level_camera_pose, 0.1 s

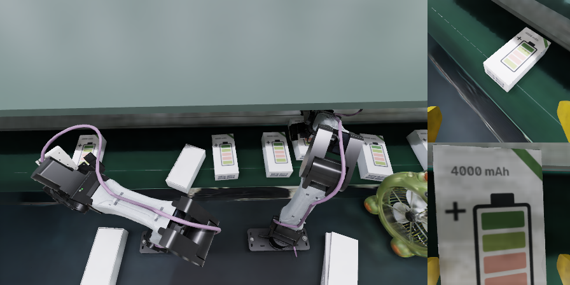R 373 776 535, 17 89 42, 98 -19 0, 93. L -427 623 292, -60 59 54, 66 -2 75, 94. Camera 849, -1 84 54, 100 1 0
R593694384517589542598481500093 L393656323440559554566498575094

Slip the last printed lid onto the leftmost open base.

R594697385507591541600491503094
